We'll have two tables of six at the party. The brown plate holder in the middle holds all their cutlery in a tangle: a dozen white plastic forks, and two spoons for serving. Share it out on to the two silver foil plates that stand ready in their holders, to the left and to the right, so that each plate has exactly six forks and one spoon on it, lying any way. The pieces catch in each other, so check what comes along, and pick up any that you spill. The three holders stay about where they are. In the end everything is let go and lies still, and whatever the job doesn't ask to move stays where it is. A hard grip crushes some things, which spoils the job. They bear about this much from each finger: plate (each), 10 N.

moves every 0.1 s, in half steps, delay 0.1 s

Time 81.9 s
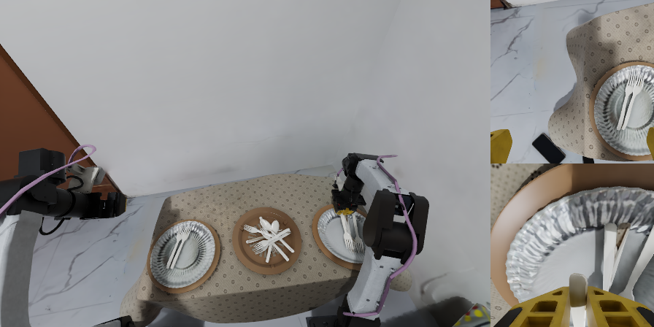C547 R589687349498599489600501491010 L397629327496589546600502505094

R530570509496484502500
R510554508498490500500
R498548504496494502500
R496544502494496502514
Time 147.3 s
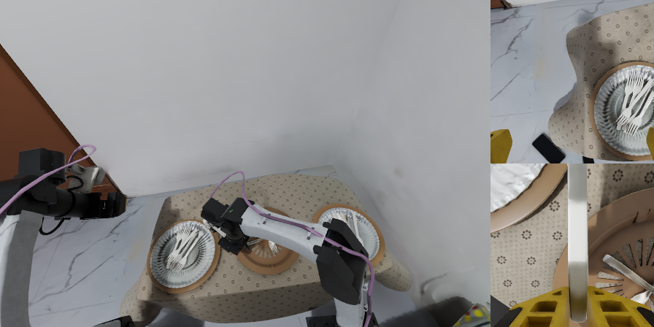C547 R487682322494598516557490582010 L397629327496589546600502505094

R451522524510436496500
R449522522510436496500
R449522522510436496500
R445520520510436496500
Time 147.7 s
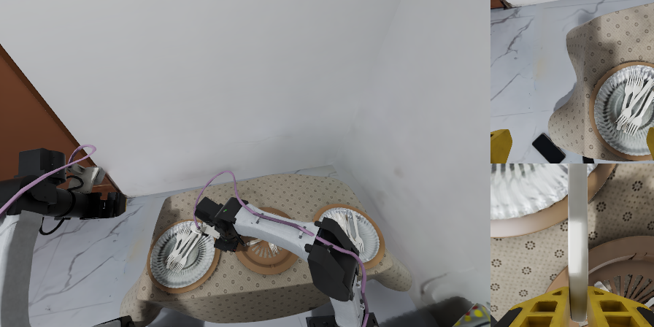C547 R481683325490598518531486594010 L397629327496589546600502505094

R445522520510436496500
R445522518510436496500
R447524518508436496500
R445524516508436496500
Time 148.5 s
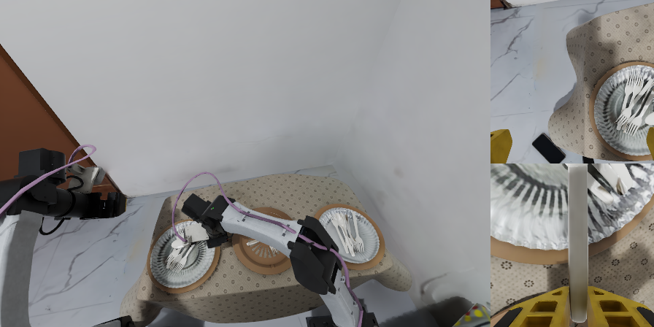C547 R467683330483596520475476594010 L397629327496589546600502505094

R448534508504436496500
R448538508504434496500
R450542506504434496500
R452548504504434496500
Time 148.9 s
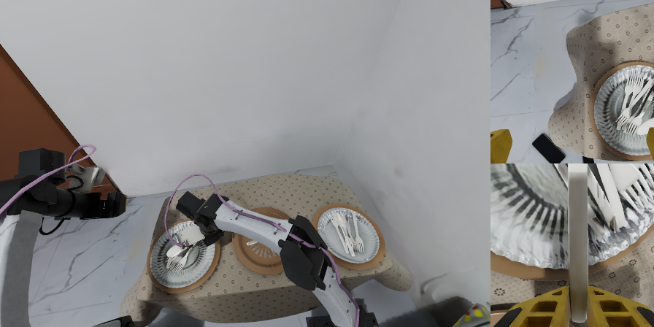C547 R460684333479596519446473580010 L397629327496589546600502505094

R454554504504434496500
R460558502504434496500
R462562502504434498500
R472566501502452498500
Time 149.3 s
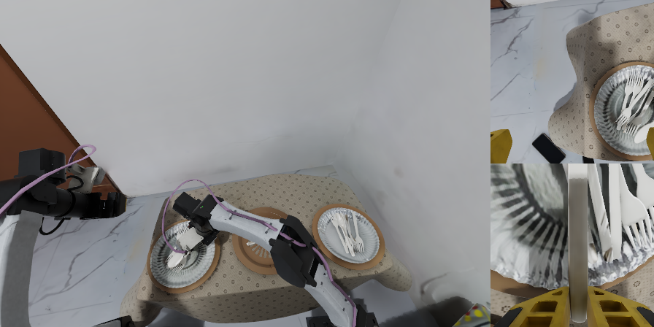C547 R456689333477596515425473560010 L397629327496589546600502505094

R476568503500468500500
R482560503498482502500
R488556499496488502500
R494554496494492500514
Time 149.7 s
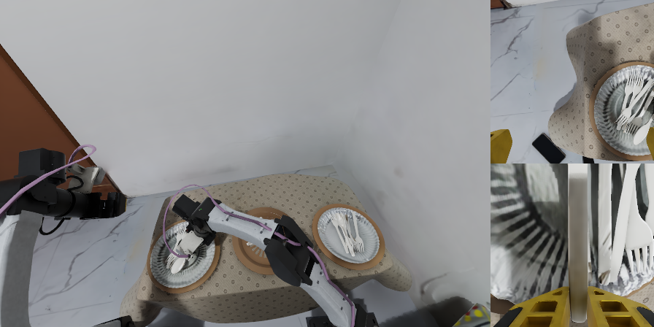C547 R453693334475596515419471551010 L397629327496589546600502505094

R498552496492494498513
R498504496492494498508
R498458494492494498500
R498458496492496500500
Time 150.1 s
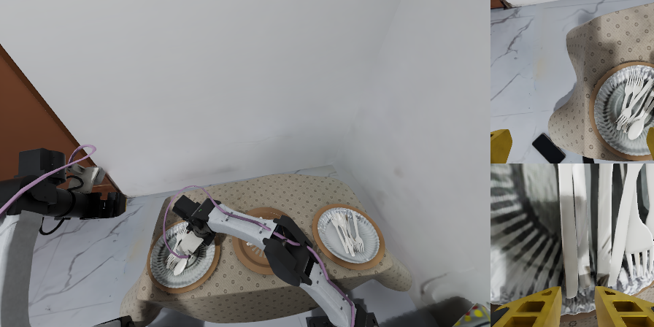C547 R452692334475596515418471550023 L397629327496589546600502505094

R500482494492496500500
R511522488490496494500
R513530489490496494500
R506528492492496496500
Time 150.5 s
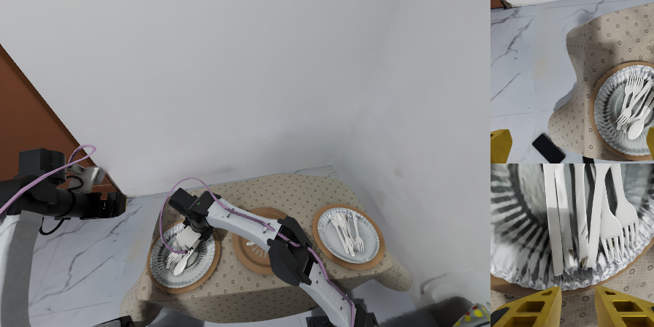C547 R452685334474595515418470550023 L397629327496589546600502505094

R502526494492496498500
R502526496492496498500
R502524498494498498500
R502524498
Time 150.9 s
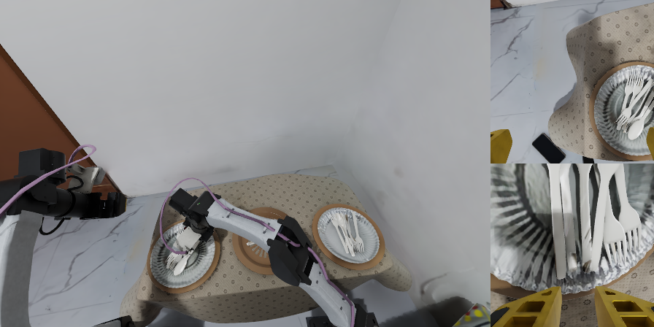C547 R452685333473596513418471549023 L397629327496589546600502505094

R502518500
R502510502
R500500504
R498496504
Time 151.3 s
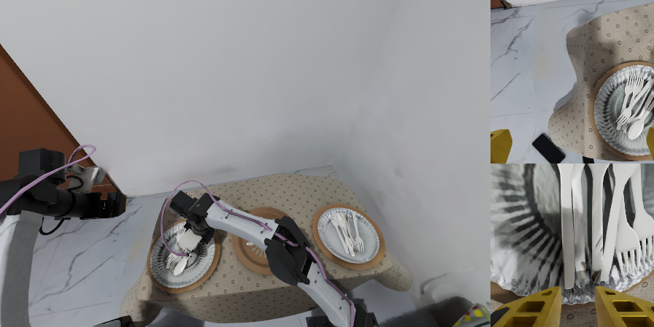C547 R452689332475596510417473549023 L397629327496589546600502505094

R498496504
R498496504
R498496504
R500496504
R500496502
R500496502
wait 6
R514496503498506498500
R550492510492520494500
R603484515485542487500
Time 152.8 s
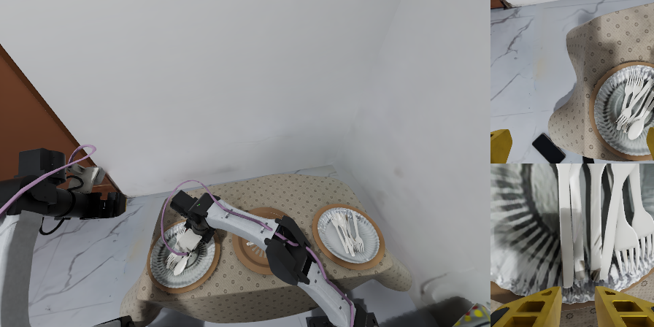C547 R453689333475596511417473550023 L397629327496589546600502505094

R660474513479564481500
R696452503477580479500
R703438487479586479500
R691446470479584479500
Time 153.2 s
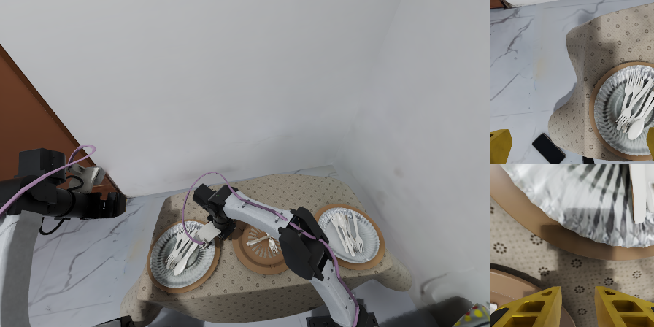C547 R477689336488599505434489575023 L397629327496589546600502505094

R664462459481574479500
R616478459485554481500
R565486469491532488500
R531488479496516492500
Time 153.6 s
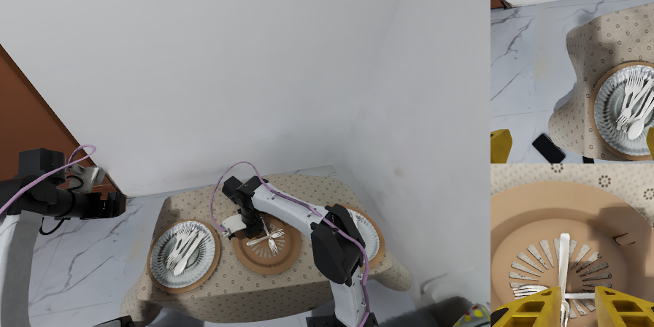C547 R500684333497600498464501593023 L397629327496589546600502505094

R517488483498508496500
R515488487500506496500
R513486487
R513486487
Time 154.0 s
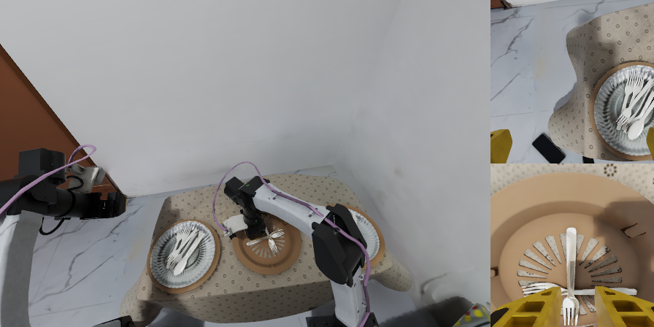C547 R502685332499600497469502595023 L397629327496589546600502505094

R511486488
R506490492
R502496494
hold
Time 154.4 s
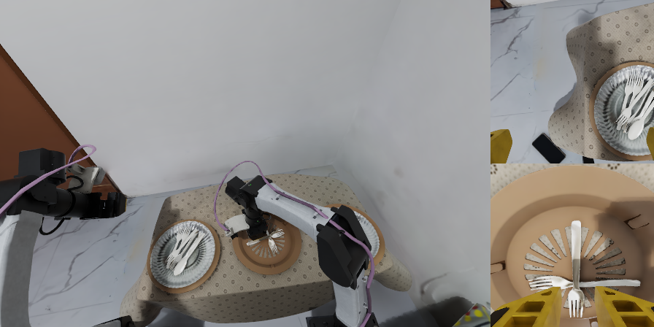C547 R504682331499600498470502595023 L397629327496589546600502505094

R498502498
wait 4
R508530502500500500508
R516560507500500500508
R523582513500502500505
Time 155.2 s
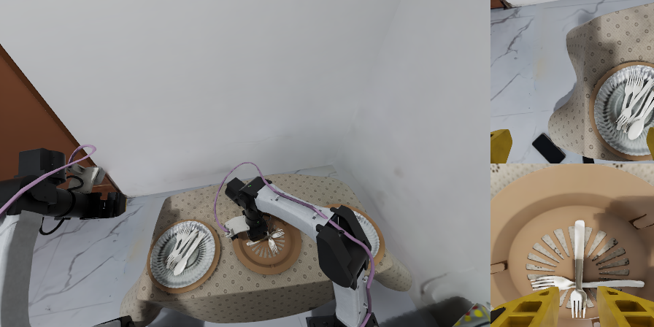C547 R504685329501600496470504595028 L397629327496589546600502505094

R511560523504502504500
R501556530508500508500
R493562528508500508500
R493564520504498504500
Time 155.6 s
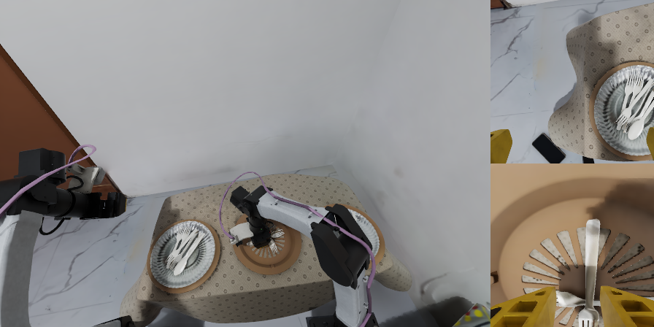C547 R507694329501600496471505595030 L397629327496589546600502505094

R493558520
R493546520
R497536516
R499528514
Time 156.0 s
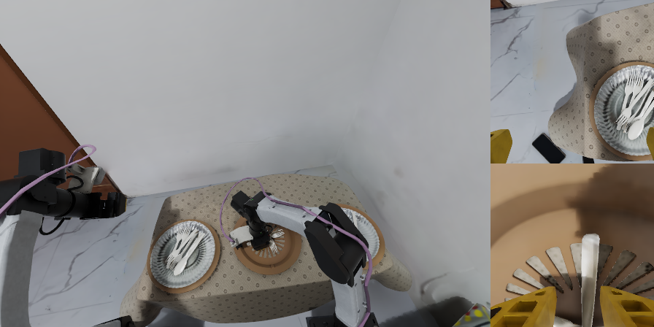C547 R507700330500600497470503595030 L397629327496589546600502505094

R499524512
R502522510500500500495
R504522508498500500495
R504522506498500500494
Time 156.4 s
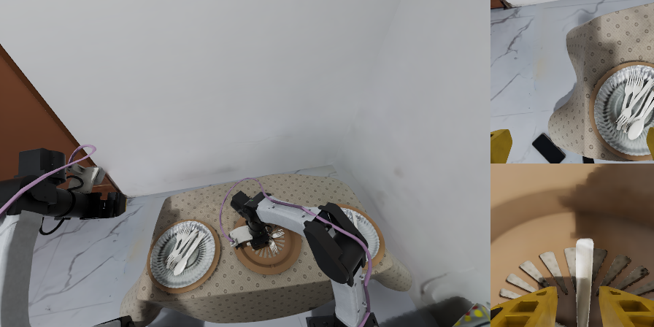C547 R506701330499600498470502595026 L397629327496589546600502505094

R504520508498500500494
R504518506498500500494
R504510504498500500494
R500504502500500500494
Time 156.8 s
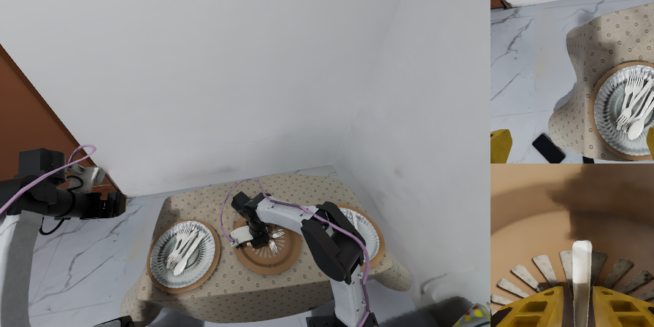C547 R507703331500600498470502595018 L397629327496589546600502505094

R500502500500500500494
R500502498498500500495
R502502496498500500495
R502502496498500498495
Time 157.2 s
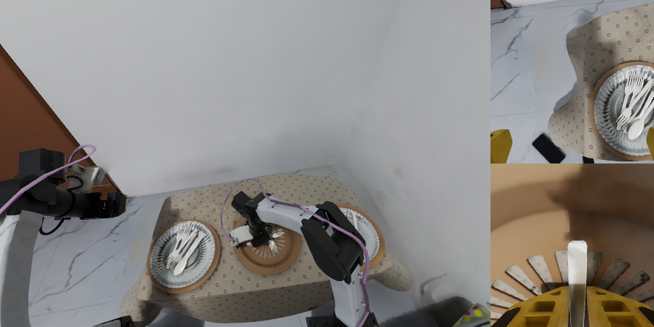C547 R506703332499600498470501595011 L397629327496589546600502505094

R502502496498500498495
R502502496498500498495
R502502496498500500495
R494480494498500500507
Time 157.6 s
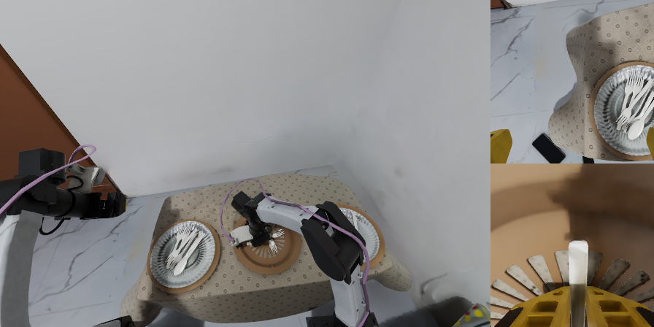C547 R506703332499600498470501595010 L397629327496589546600502505094

R484458489
R482428489
R478402495
R480388493502498502500
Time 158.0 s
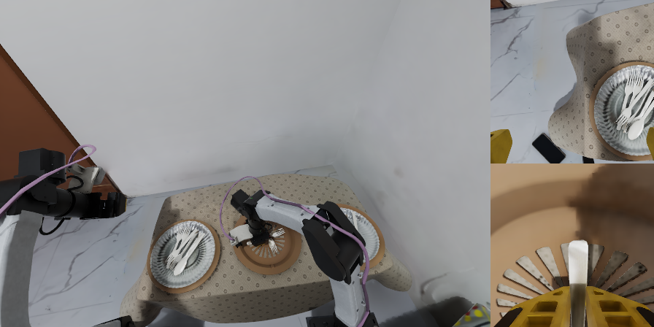C547 R506699331501600497470504595010 L397629327496589546600502505094

R484380489
R491404488
R497430486
R501454484
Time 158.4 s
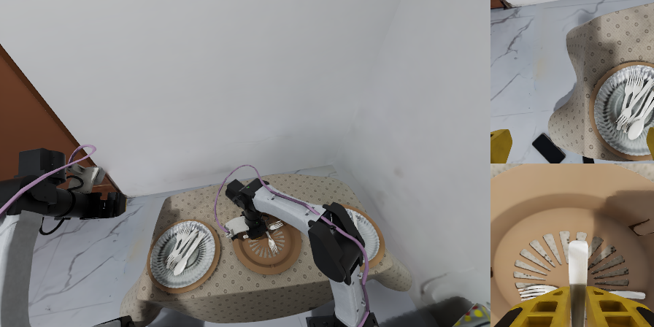C547 R504687332502600496469505595010 L397629327496589546600502505094

R496462490
R490462496506500506500
R488462497508500508500
R488464499508500508500
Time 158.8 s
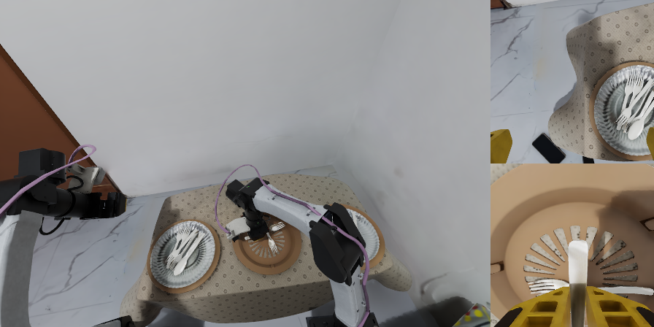C547 R505687330503600494469507595010 L397629327496589546600502505094

R490472502506502506500
R494486502
hold
R500508498
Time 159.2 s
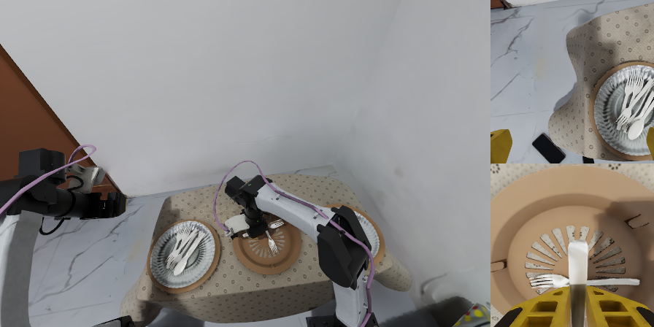C547 R503682331500600498469502595010 L397629327496589546600502505094

R500508498
R500508500
R500508500
R500508500
R500506500
R500506500
R500506500
R500506500
R500506500
R500506500
R500506500
R500504500
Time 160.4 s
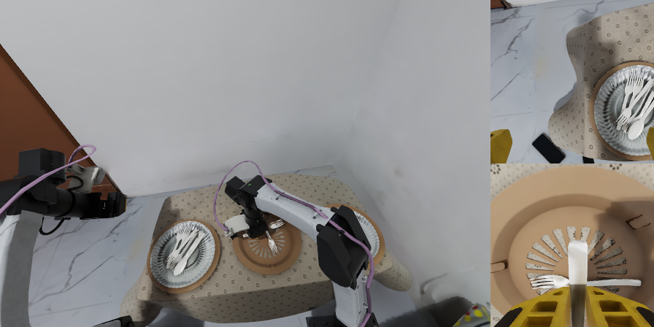C547 R503682331500600497470503595010 L397629327496589546600502505094

hold
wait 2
R526502505500514500500
R552504508502530500500
R574502511502546502500
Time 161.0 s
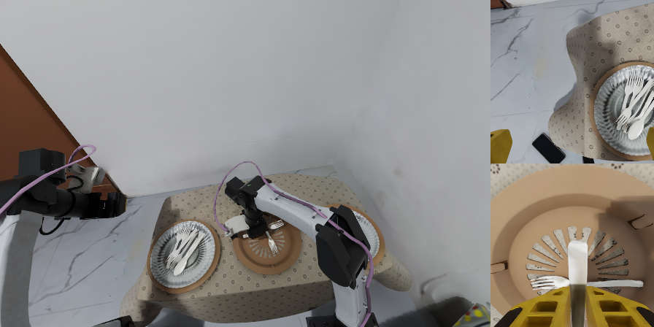C547 R504684330501600496471504596010 L397629327496589546600502505094

R583488520506554504500
R579474527512556509500
R575474525512556507500
R575482521510556506500
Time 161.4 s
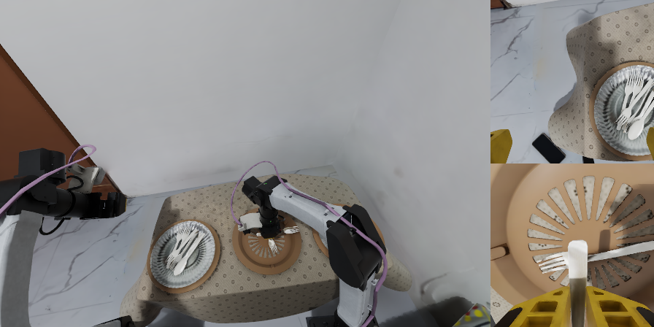C547 R519685332501600495499505600010 L397629327496589546600502505094

R577486521508556504500
R579486520508556504500
R577484519510556504500
R577484519510556504500
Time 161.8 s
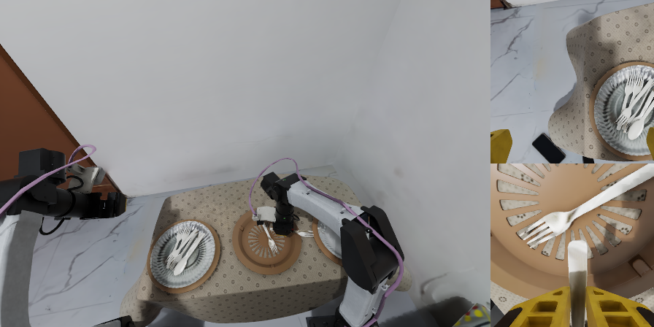C547 R530686334500600495523505597010 L397629327496589546600502505094

R577484519510556504500
R577486519510556504500
R579486518510556502500
R579486518510554502500
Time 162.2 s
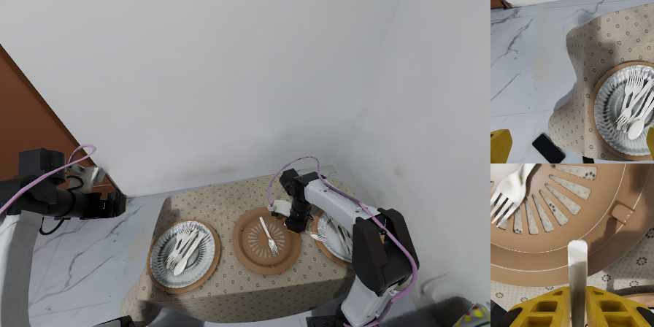C547 R544686336498600496553504585010 L397629327496589546600502505094

R579486518510554502500
R579486518510554502500
R579488518510556502500
R579488518510556500500
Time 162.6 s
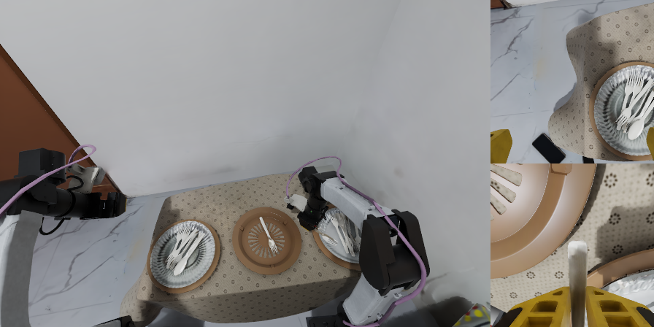C547 R555687338498600498571503570010 L397629327496589546600502505094

R579488518508554500500
R579490516508554500500
R581492518508554500500
R579502520508556500500
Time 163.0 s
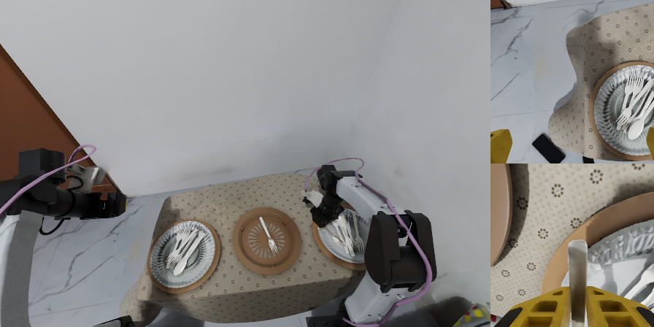C547 R570687340497600499589503545010 L397629327496589546600502505094

R577510523508556498500
R567530523508554498500
R557544523508554498500
R541548518506540498500
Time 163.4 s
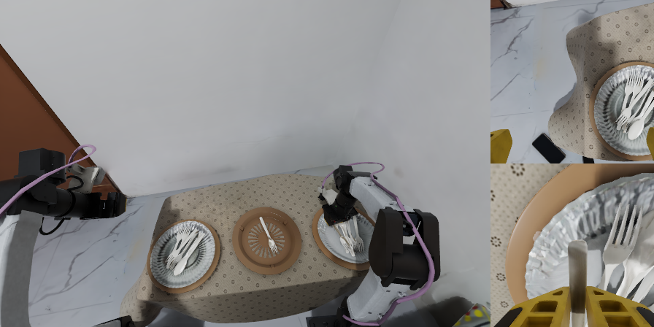C547 R579690341497600501597503522010 L397629327496589546600502505094

R527548513506526498500
R515534513506514498500
R512520511506508498500
R512510511506506498514
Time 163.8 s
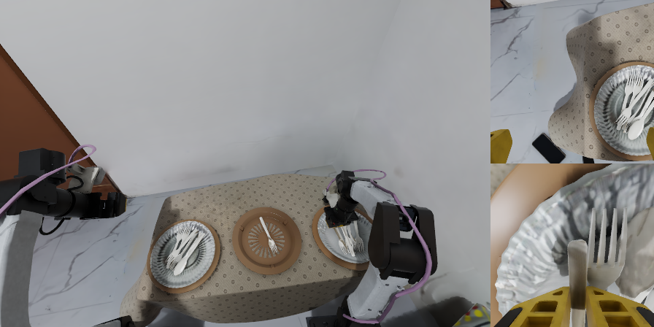C547 R582697342497600502599503510010 L397629327496589546600502505094

R512508507506506498513
R512462503504504498508
R512416503
R512416503504504498500
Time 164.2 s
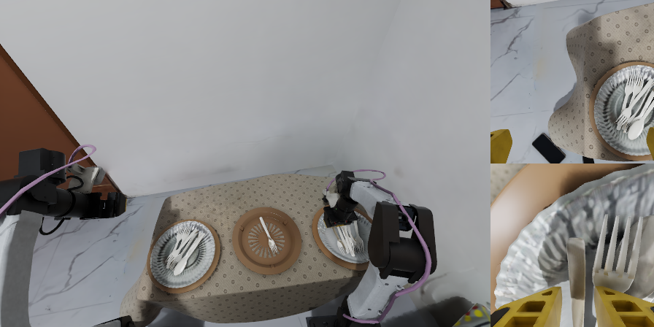C547 R582696343497600501599503510022 L397629327496589546600502505094

R512432503506504496500
R510462490
R511478488
R512478497
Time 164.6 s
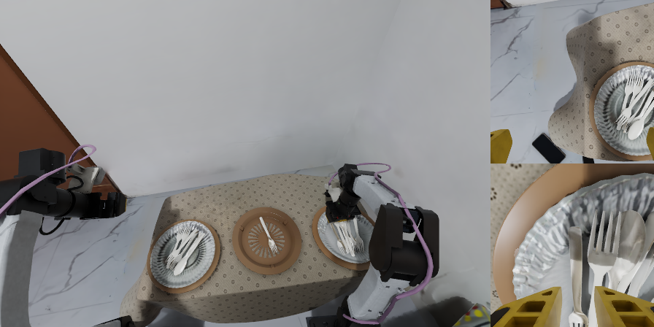C547 R582690344497600502599503510022 L397629327496589546600502505094

R512478501504504496500
R512480503506504496500
R510482504506502496500
R508488504
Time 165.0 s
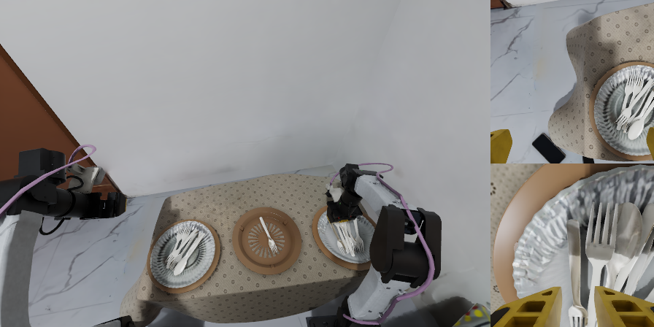C547 R582688343497600502600503509022 L397629327496589546600502505094

R504494504
hold
hold
hold
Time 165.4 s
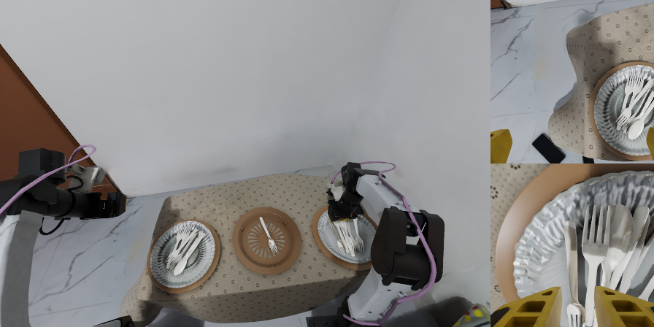C547 R583687343498600504600502508022 L397629327496589546600502505094

R490502506
R463498514498498500500
R425496525498494502500
R376496533496488502500
R337502529492486504500
R313508514488488501500
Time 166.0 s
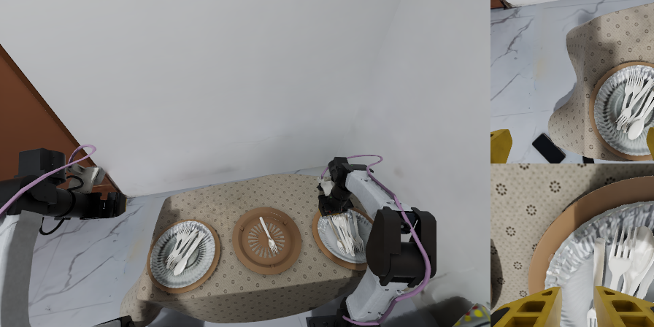C547 R571683349499600507599500514022 L397629327496589546600502505094

R302508495488490501500
R303506475488492499500
R316506458488494497500
R340510449488498497500
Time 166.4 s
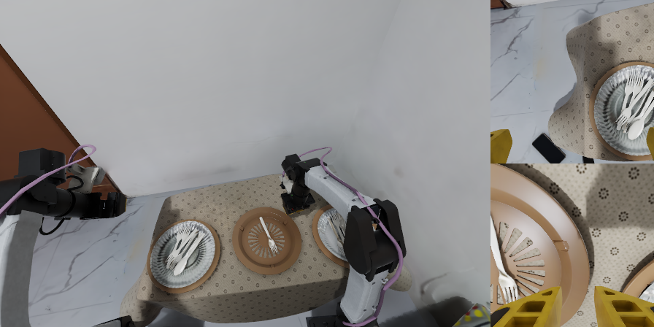C547 R538681350497600506596501526022 L397629327496589546600502505094

R376514447488502495500
R422518457488504495500
R463520474490506496500
R489522485490506496500
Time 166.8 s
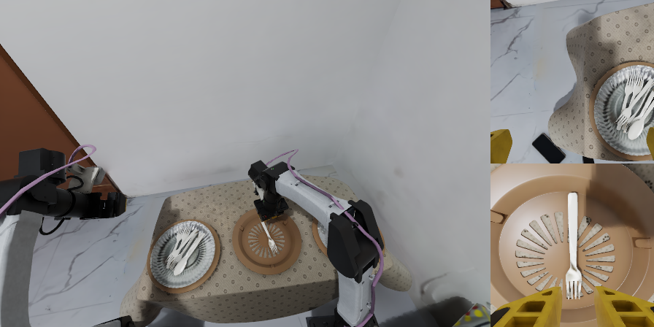C547 R517680343497600504595502530022 L397629327496589546600502505094

R498522494492504496500
R498522496492502498500
R498522496494500498500
R496522496494500498500
